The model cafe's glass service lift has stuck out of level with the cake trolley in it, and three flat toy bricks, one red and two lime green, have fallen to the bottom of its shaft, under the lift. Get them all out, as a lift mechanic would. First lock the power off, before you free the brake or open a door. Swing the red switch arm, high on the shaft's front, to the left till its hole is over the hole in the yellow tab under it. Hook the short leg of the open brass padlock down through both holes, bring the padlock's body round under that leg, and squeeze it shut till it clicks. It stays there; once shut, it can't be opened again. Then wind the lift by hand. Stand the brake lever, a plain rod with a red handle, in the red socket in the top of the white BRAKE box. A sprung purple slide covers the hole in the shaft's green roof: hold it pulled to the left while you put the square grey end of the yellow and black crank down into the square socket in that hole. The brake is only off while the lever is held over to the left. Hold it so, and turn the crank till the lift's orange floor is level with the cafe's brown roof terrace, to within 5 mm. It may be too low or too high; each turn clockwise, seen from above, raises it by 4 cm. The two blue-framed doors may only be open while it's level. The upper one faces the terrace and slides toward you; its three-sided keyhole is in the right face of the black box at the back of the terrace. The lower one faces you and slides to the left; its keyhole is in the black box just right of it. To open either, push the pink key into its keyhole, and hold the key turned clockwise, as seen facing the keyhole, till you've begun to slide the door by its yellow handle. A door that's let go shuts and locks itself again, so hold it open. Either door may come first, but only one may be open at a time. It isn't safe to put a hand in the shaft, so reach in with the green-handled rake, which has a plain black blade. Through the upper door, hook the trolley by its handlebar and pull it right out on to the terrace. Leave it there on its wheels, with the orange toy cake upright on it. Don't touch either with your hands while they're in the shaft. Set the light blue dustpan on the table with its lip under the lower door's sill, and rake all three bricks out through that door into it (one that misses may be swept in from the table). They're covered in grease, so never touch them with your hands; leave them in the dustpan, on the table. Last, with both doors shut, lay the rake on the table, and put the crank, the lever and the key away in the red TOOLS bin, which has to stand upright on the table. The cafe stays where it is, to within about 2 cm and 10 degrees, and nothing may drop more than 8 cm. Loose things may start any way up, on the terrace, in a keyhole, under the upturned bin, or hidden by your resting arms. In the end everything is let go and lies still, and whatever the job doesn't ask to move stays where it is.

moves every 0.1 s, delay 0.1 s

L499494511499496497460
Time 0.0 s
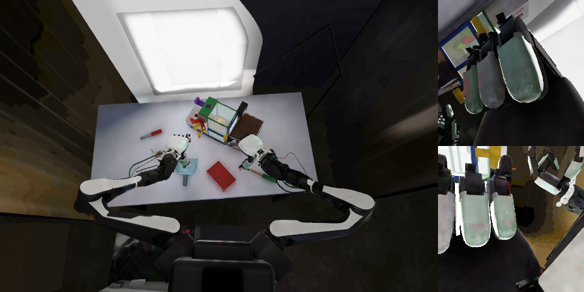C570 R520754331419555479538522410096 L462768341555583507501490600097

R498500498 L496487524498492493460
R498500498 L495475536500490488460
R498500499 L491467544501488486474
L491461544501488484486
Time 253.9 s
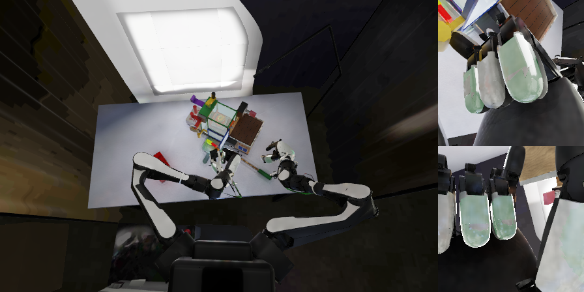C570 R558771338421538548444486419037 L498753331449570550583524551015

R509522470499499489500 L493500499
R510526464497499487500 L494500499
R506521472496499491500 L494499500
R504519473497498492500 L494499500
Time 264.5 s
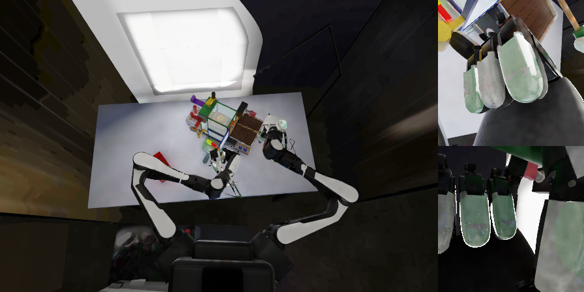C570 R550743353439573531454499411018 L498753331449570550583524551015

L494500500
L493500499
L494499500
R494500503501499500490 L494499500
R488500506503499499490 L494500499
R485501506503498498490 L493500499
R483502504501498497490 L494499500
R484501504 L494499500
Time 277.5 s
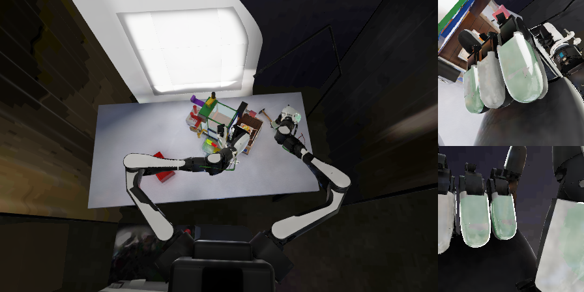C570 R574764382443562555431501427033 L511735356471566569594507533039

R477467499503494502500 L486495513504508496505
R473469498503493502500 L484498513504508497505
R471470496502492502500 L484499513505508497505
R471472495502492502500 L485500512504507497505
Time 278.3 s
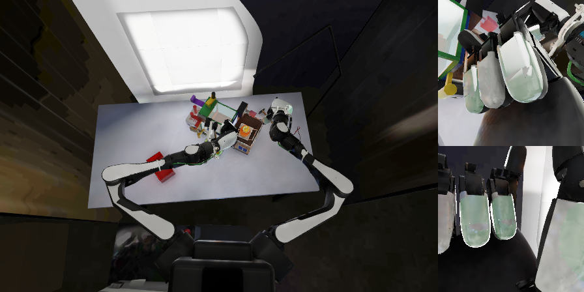C570 R556745378434561543447503415033 L504732364497558581600496506039

R471501506501496501500 L479495515505511498505
R479505505 L475495517503512499505
R489505502 L473496519502512501505
R496502500 L474494519503512503505
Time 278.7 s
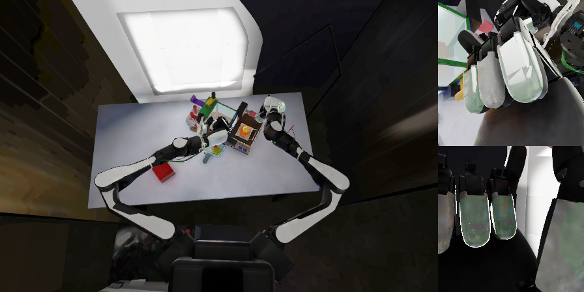C570 R548743380431559541451503413033 L499731368513554583599493489039

L477493519502513502505
L478490518502513502505
L478489518501513502505
L479491515501512501505
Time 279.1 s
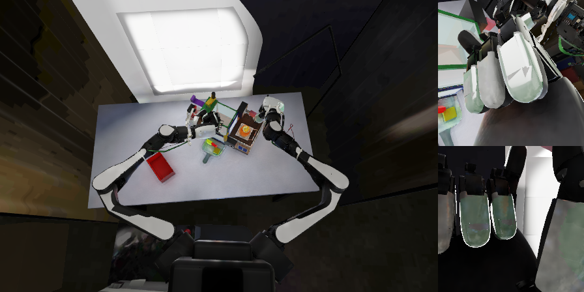C570 R547743380431559541452503412033 L491728374527553580595496470039

L482493512500511501505
L486496509499509502505
L493499509500505501505
L499503509500502500505
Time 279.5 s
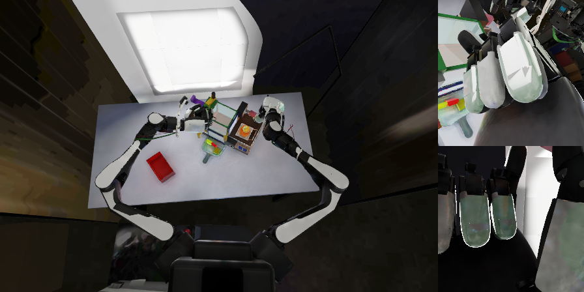C570 R547743380431560541452503413033 L485725378537553576591497458039

L502506508500501500505
L503506507499501501505
L502506507499501501505
L502505507500501500505
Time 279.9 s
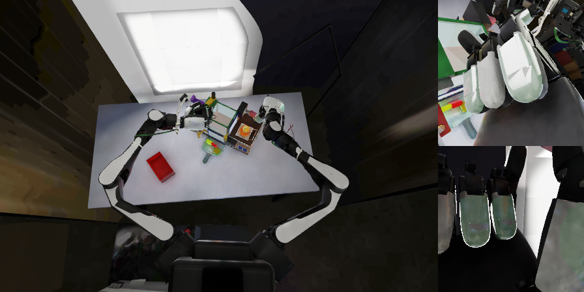C570 R547743380431560541452503413033 L485726381538553576590497456039

L501505505500501500505
L500504502499501501505
L500502500499500501505
L500501500500500500505
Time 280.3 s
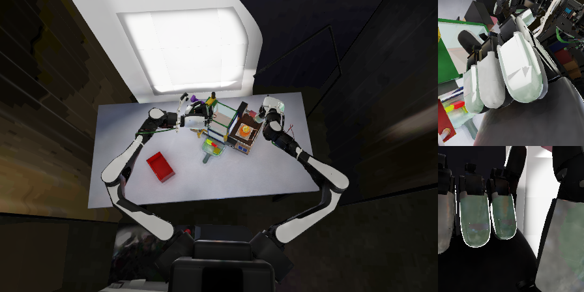C570 R547743380431560541452503413033 L486727383539553575589498455039

L500501500500500500505
L499502500500500500505
L500501500500500500505
L500502500499500501505
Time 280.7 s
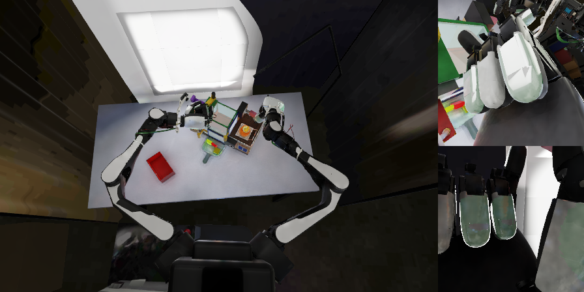C570 R547743380431560541452503413033 L486727383539553575589497455039

L499502500499500501505
L499501500500500500505
L500501500500500500505
L500501500500500500505
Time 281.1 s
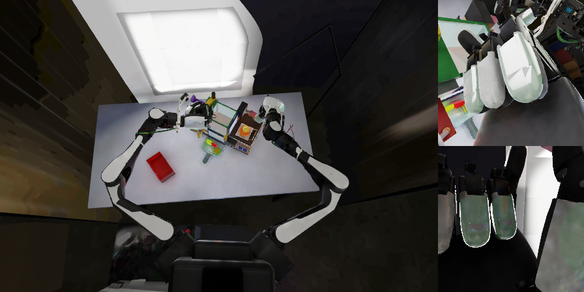C570 R547743380431560541452503413033 L486727383539553575589497455039

L500501500500500500505
L500501500500500500505
L500501500500500501505
L499501500499500501505
R494504504 L502506506500500500505
R488509508 L506509512500501500505
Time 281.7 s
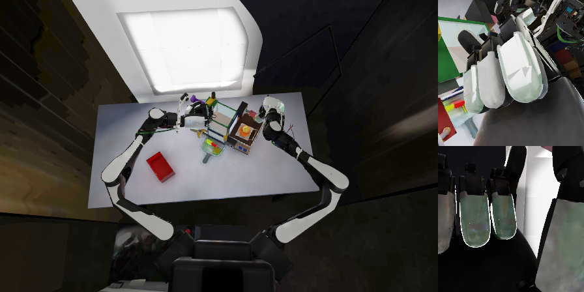C570 R548744380431560541451504413033 L486727383539553575589498455039

R483512509 L508514514499501501505
R480513508499499498500 L509514515500500501505
R484509504499498498465 L506509509500500500460
R489504501499498499465 L503505503499500500460
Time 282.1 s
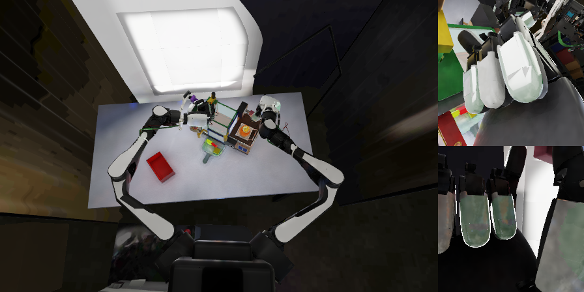C570 R544747383432560542450504413028 L488731388539553575589498455034

R494501500500499500480 L500502500499500500475
R498500501500500500492 L500502500500500501484
R498501500500500500492 L500502500500500501484
R498501500500500500492 L500501500500500500484
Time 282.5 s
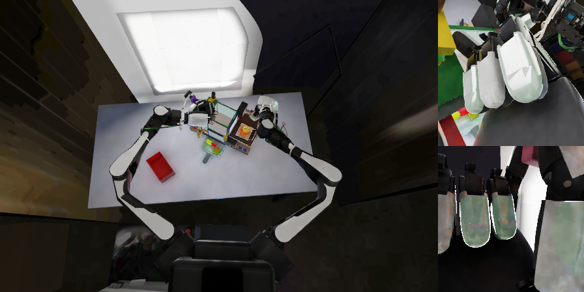C570 R543748384432561541451504413012 L489731388539553575589498455020

R499500501497500499492 L500501500501501501490
R500499501494500497492 L499501501501501503490
R501498501496500499492 L499497501
R504498499 L499494501
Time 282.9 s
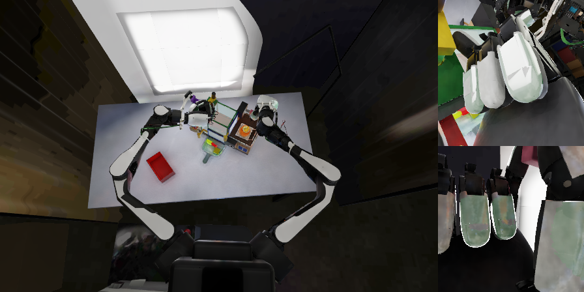C570 R543747384433564538451501413012 L489731388539553576589500454020

R507500497 L499491501
R509500496 L499489501
R511500495 L499487501
R511499495 L499487500
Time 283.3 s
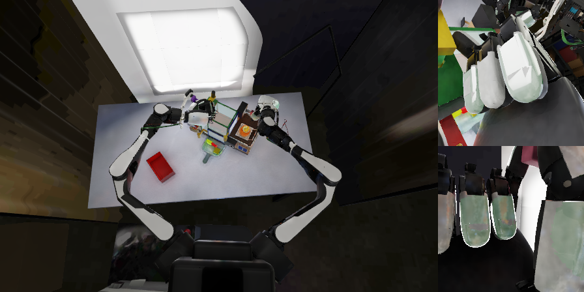C570 R544747383433564538451500413012 L489729389538554575589501454020

R513499494 L499485500
R513500494 L499485500
R511500495 L499487500
R509500496 L498490501
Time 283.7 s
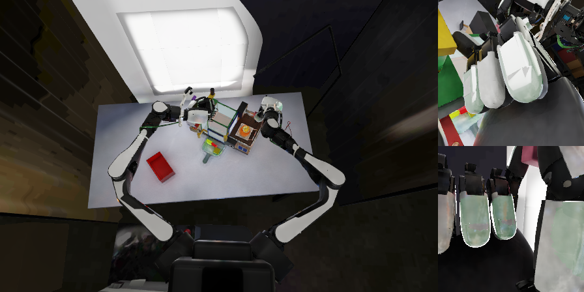C570 R548747381433564538451500413012 L489724389538554575589501454019

R508499496 L498491501
R507499496 L498491501
R506499496 L498491500
R507499496 L498491500
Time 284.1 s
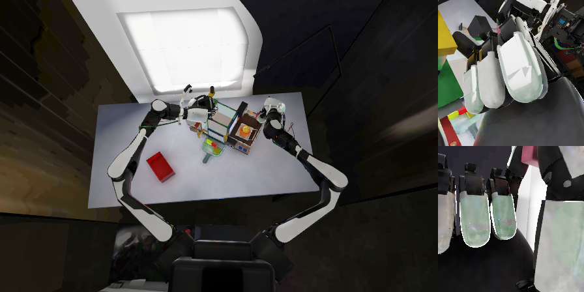C570 R551748380434564538451500413012 L489721389538554575589501454019

R504499497 L498494500
R502499498 L499497500
hold
hold
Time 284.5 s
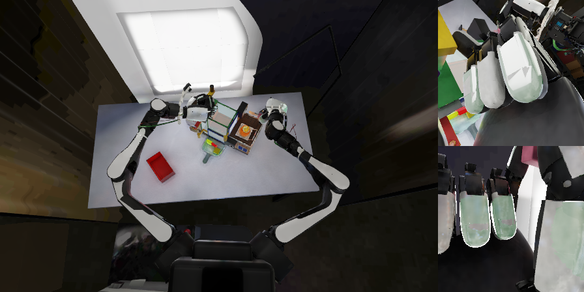C570 R553748379434564538450500413012 L489720389538553576589501455019

hold
R498500499
hold
hold
hold
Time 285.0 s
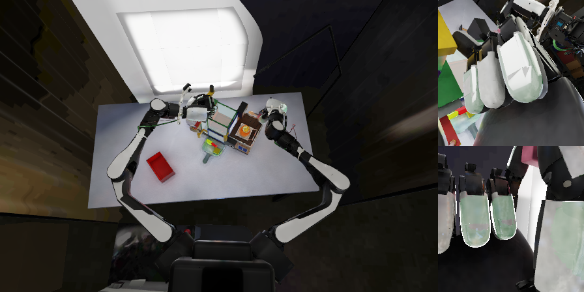C570 R552748379433564538451500413012 L488719389538553576589501455019

hold
L494494497497498499490
L489488493494497499490
L479490486491496497490
L472496480488495496490
L476500484491496497490
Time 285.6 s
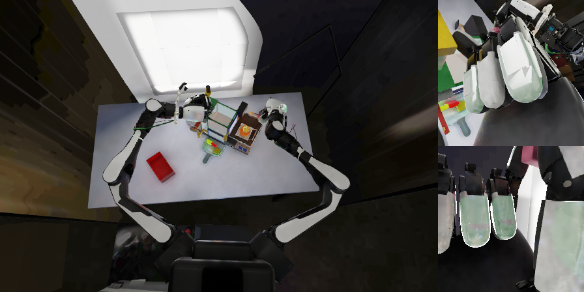C570 R552748379433564538451500413012 L484717385536561570591494459019

L477503482491496497490
L476508478487495497490
L482505481490496498490
L480509483490496498490
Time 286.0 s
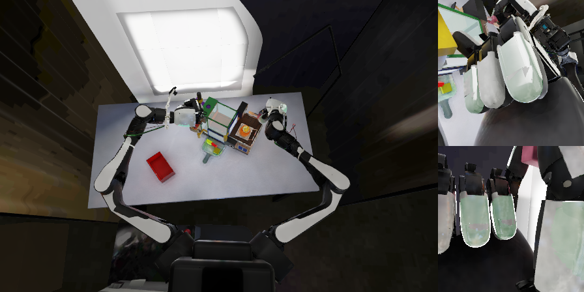C570 R552748378433564538451500413012 L475719378534571561593485466019

L478515480488495497490
L481515482489495498490
L478519484490495500490
L478523485489494499490
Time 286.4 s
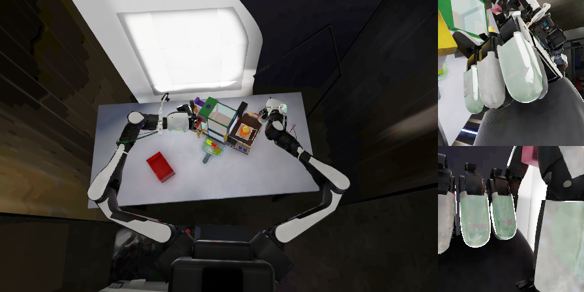C570 R552748378433564538451500413012 L467724371533579552594478474018

L478524484488494499490
L476525484487494500490
L477525482487494500490
L479523484489494500490
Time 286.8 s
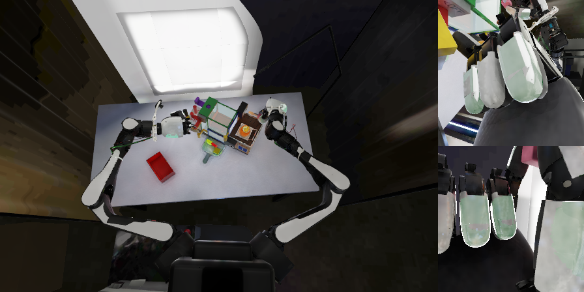C570 R552748378433564538451500413012 L459732365530586541595474485018

L478523482488494500490
L477524481486493500490
L480520484488494500490
L479520483488494501490
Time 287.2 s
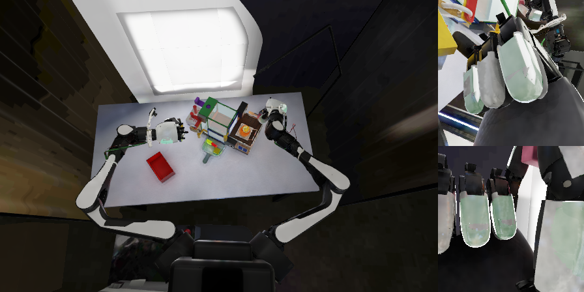C570 R552748378433564538451500413012 L451741358528592528596472497018

L478521479486493501490
L481518482489495502490
L480518482489495502490
L478519479486493501490
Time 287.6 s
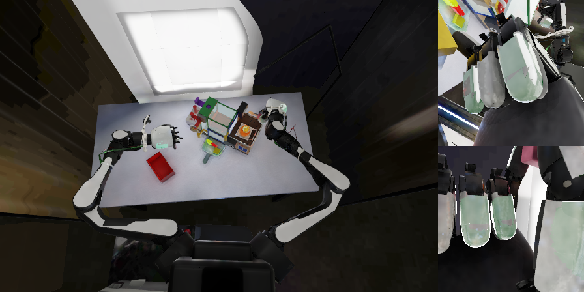C570 R552748378433564538451500413012 L444748352525596515596473510018

L480517482488495502490
L480517482488495503490
L479519479485493502490
L483516484489495503490
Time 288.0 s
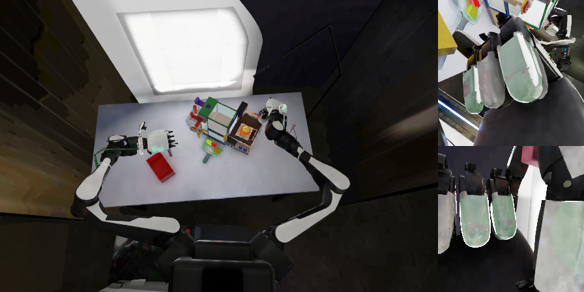C570 R552748378433564538451500413012 L437754345523597500595477522018

L482517484489495503490
L481519481486493502490
L484516484488495503490
L485517484489495502490
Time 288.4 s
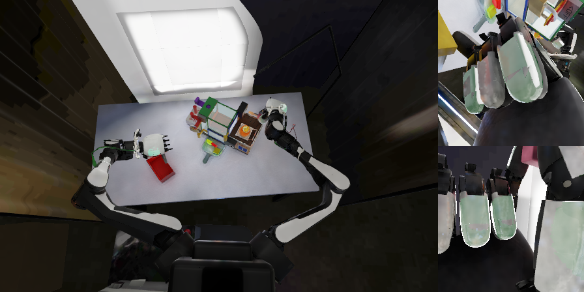C570 R552748378433564538451500413012 L430761339520597486593485532018

L484520482487492501490
L485519484489495503490
L487523486491496503490
L486527487491494502490
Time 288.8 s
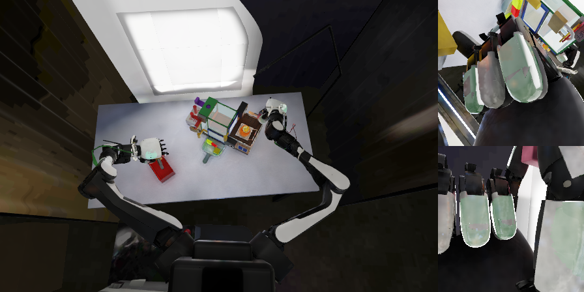C570 R552748378433564538451500413012 L425767333519595475591493542018

L486527487492495502490
L493530491495498501490
L499532496
L500530498
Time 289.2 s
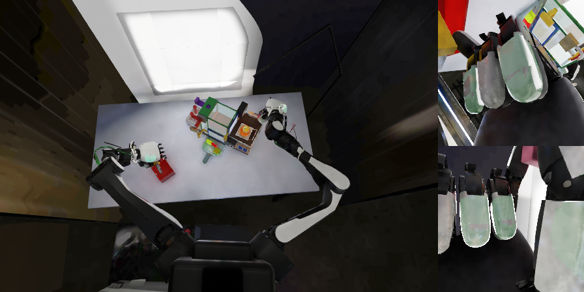C570 R552748378433564538451500413012 L421776330518593469588498547018

L501526498
L500515498499500500517
L500506499500500500517
L499501500500500500513
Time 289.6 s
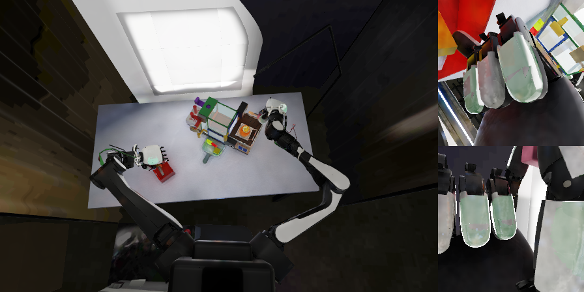C570 R552748378433564538451500413012 L421784330519593468588498547020

L498501500500500501508
L498501500500500501506
L499501499499500500505
L498501499499500500505
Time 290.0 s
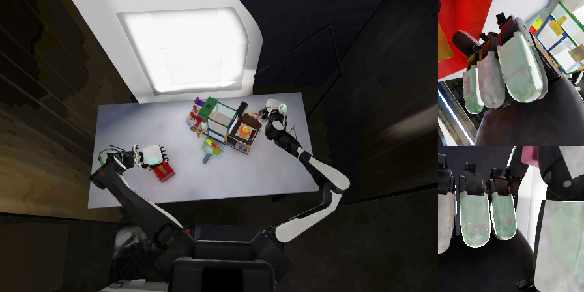C570 R552748378433564538451500413012 L422784330520593468588497547023

L498496499500500501505
L498490500500500501505
L498481500500500501505
L498475500500500501505
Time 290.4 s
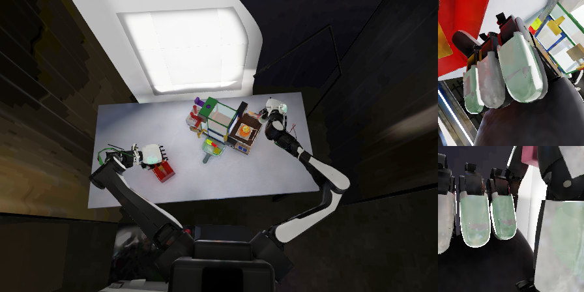C570 R552748378433564538451500413012 L421782330519593468588498547024

L499470500500500500505
L498467501501500500505
L498479501501500501505
L498491500500500501505
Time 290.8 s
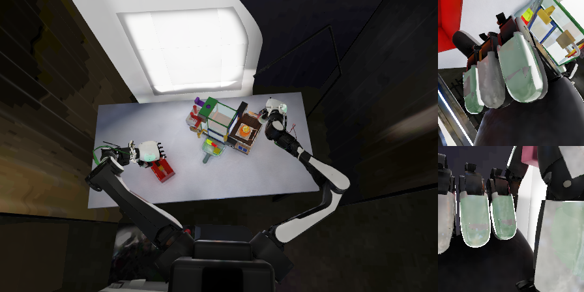C570 R552748378433564538451500413012 L421771330519593469588498547024

L500499499499500500505
L500502498499501500505
L500502499
L500502499
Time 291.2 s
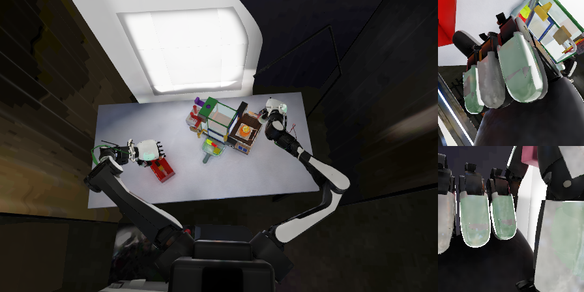C570 R552748378433564538451500413012 L421769330519593469588498547024

hold
L500502499
L500502499
hold
hold
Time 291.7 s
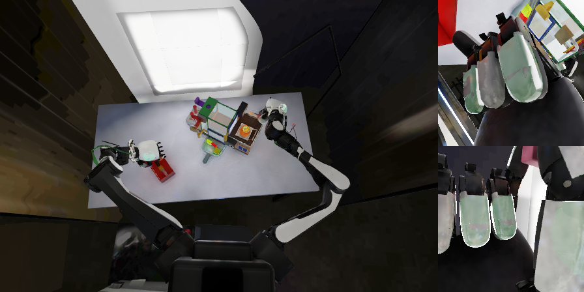C570 R552748378433564538451500413012 L421770330519593468589498546024

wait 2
L501493504499497499500
L503486509498495497500
L507488521498492493518
L510491531497488490518
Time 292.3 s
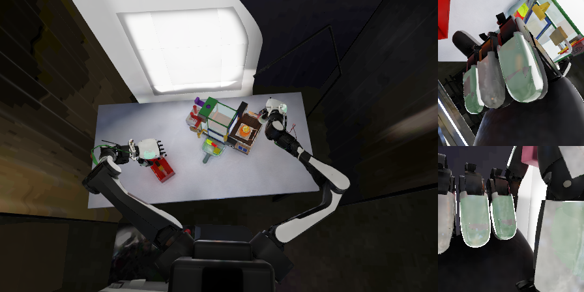C570 R552748378433564538451500413012 L423767331524590465586497551026

L513495536497487489514
L516497536496488489510
L510499524498493493508
L509499525499493494507
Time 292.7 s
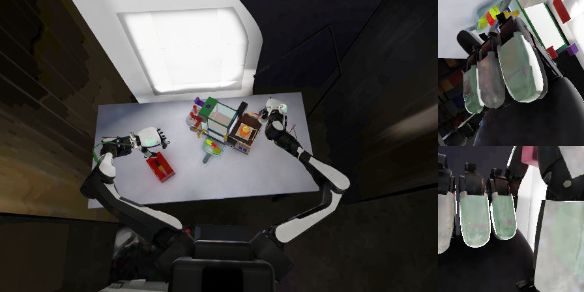C570 R552748378433564538451500413012 L428765343543583464575490565036

L513498529496490492506
L511498526498491493505
L511498526497491494505
L514497530495490492505
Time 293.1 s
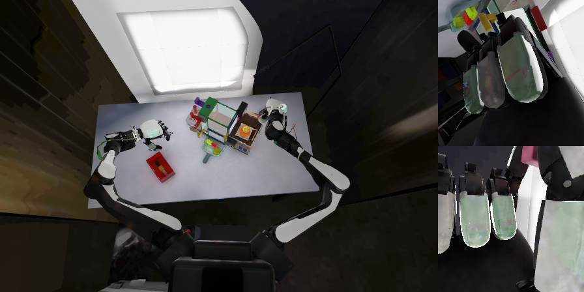C570 R552748378433564538451500413012 L432764352554577465566487574038

L512497528498492493505
L512498527497492493505
L514497530495490492505
L511498526497492494505
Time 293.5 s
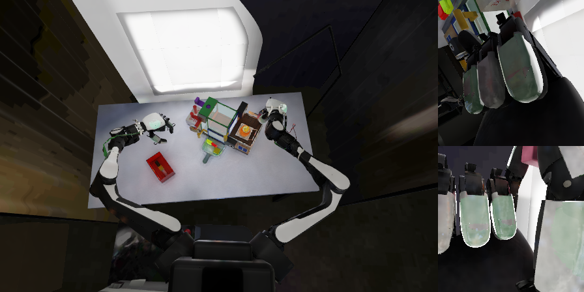C570 R552748378433564538451500413012 L438762362566568468554487583038

L512498526497492494505
L515496530495490492505
L513496527497491493505
L513497527496492494505
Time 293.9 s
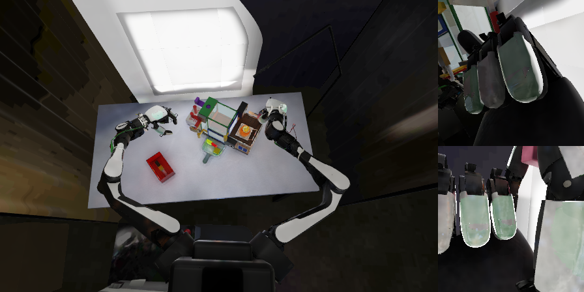C570 R552748378433564538451500413012 L443760373576559473542488590038

L515496530494490492505
L513497528497491494505
L514498527496491494505
L515496531494490492505
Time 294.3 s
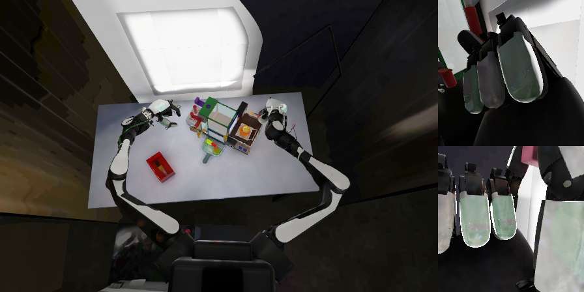C570 R552748378433564538451500413012 L448759383584549479529492595038

L511497525496492494505
L511498522497493495505
L511497520496493494505
L511497520497493495505
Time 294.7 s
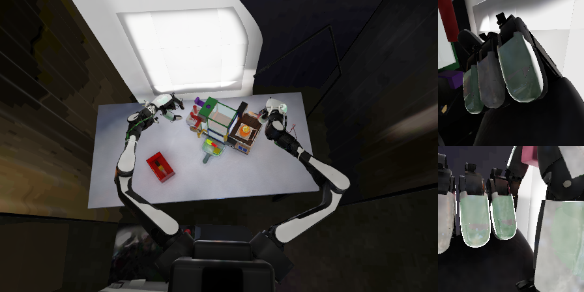C570 R552748378433564538451500413012 L453757392591540486517497599038

L509498516497495497505
L510500509498497498505
L510502505500498499505
L510503502500499499505
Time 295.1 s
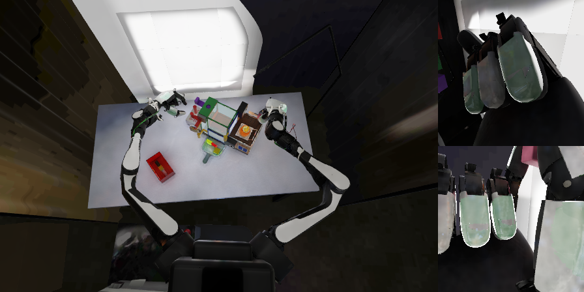C570 R552748378433564538451500413012 L456757397593535491510500600038

L510502501499500499505
L510502501499500499505
L509502501500499499505
L509502501500499499505
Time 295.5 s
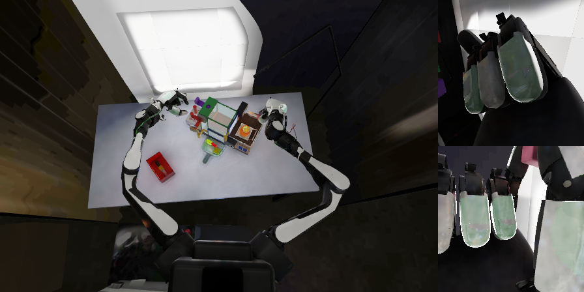C570 R552748378433564538451500413012 L459757398593535492508500600038

L507502500499500499505
L503501500499500500505
L501500500500500500505
L500500500500500500505
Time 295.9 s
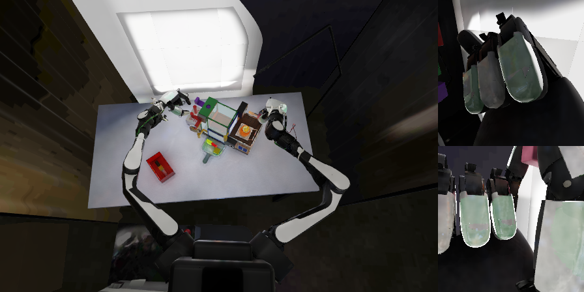C570 R552748378433564538451500413012 L462758398594534492508500600038

L500500499500500500505
L500500499500500500505
L505502499500500500505
L510503500501500500505
L514504500500501499505
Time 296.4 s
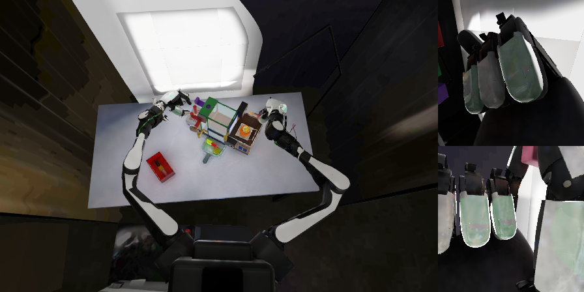C570 R552748378433564538451500413012 L463758399594534493508500600038

L515504499500501499505
L516505499500501500505
L516505499500500499505
L510503499500500499460
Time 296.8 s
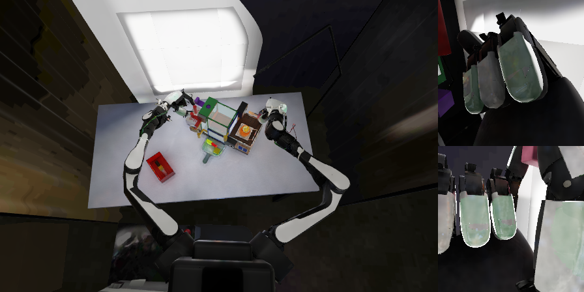C570 R552748378433564538451500413012 L467760399594534493508499600038

L506501498499501499460
L501501499500500500476
L500501499500500501487
L500500499500500500487
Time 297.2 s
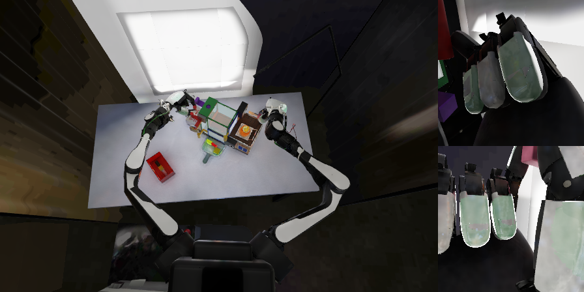C570 R552748378433564538451500413012 L470760398594533493508499600018

L500501500500500500487
L500500499
L500499500499500501490
L500496500
L500494499
